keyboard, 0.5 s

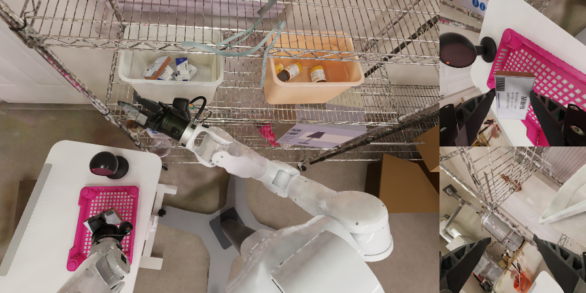R -195 487 262, -88 -20 42, 12 77 63, 86. L -339 774 -53, -39 82 42, 45 57 -69, 62. Camera 876, 8 95 29, 100 -8 0

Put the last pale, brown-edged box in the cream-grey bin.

R> a19 f64 s50 k15 q18 j9 L> a11 r20 w58 i22 e12 j5 x40
